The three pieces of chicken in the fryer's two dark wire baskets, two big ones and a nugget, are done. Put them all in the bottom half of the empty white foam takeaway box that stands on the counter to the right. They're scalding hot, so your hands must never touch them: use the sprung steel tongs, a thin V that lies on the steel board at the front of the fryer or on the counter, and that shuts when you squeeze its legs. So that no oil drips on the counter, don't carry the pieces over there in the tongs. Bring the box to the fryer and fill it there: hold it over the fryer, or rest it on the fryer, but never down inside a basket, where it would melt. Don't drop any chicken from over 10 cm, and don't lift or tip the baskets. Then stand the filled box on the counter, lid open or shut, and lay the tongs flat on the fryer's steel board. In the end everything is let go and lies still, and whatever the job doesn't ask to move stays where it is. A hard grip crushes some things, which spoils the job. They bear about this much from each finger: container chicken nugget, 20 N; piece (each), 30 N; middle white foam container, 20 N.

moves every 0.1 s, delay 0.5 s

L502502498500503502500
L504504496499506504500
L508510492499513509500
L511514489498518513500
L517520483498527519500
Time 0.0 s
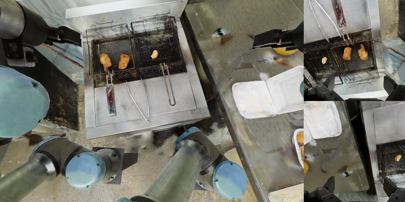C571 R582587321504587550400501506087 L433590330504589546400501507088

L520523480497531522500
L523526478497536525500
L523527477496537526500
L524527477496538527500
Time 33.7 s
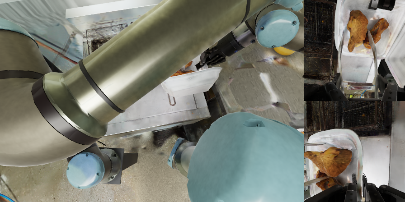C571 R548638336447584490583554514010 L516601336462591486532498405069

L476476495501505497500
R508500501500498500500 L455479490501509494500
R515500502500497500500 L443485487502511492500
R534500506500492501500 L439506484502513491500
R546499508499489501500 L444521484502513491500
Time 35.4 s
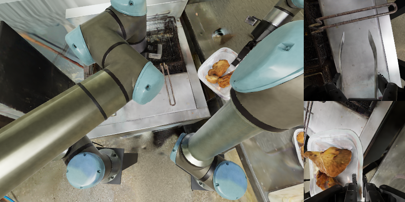C571 R594644342463582456555557560010 L484640326501600499491499400069

R528543494498477501500 L503545502498501486500
R528548495498480500500 L498541502499501492500
R526550495498483500500 L494534501499500497500
R524548495498485500500 L495531501
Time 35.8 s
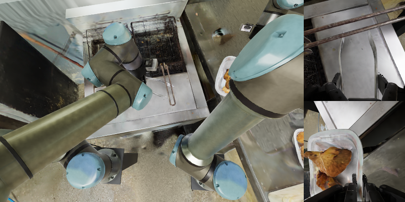C571 R605652341484582445526558577011 L495665328534594493483499401069

R518540496498489500500 L496524500
R514533497498493500500 L498520500
R507522498498497500500 L499513500
R503517499 L499509500
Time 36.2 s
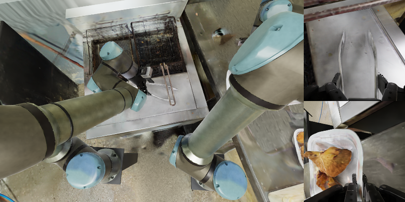C571 R615669339499580440505560580011 L495680328546589491482500402069

R500510500 L499504500500500500519
R500507501 L499502500500500500519
R500503500500499500511 L500501500500500500518
R500502500500499500511 L500501500500499500506
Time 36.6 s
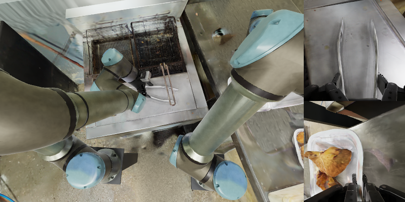C571 R620681338506579439496561579011 L494688329546588491482499402069

R499501500500500500510
hold
hold
hold
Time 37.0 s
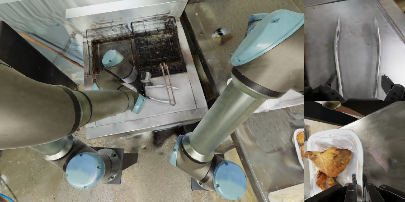C571 R621684338506579438496562578011 L494688329546588491482499402087

hold
R500495504500500500505 L500488500
R499490508500500500505 L499477500
R498478515 L496454500
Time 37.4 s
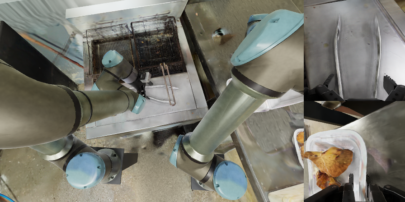C571 R621684338506579438496562578021 L494689329546588491483499402087

R498471520 L492441500
R498458523500500500540 L490441500
R498450523500500500540 L491453500
R498455518500500500540 L495476500
R499463514500500500540 L498489501
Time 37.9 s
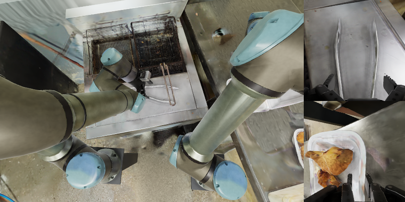C571 R620681340506578438496562578026 L494682328546589491483499402087

R499481506500500500534
R500491503500500500521
R500499500500500500508
hold
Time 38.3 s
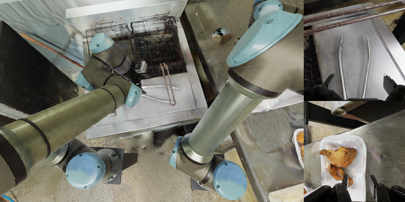C571 R620665349506578438495562578053 L491664328546588491483499402087

hold
hold
hold
hold
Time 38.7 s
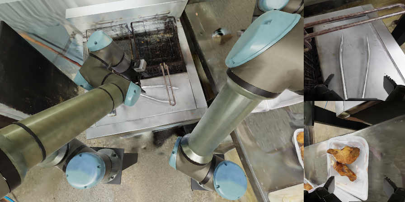C571 R619660350506578438495562578087 L491664328546588491483499402087

hold
hold
hold
hold
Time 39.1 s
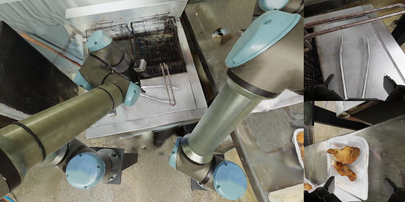C571 R619660350506578438495562578087 L491664328546588491483499402087

hold
hold
hold
hold
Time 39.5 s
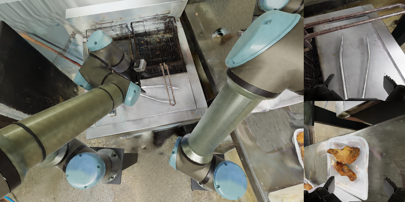C571 R619660350506578438495562578087 L491664328546588491483499402087

done
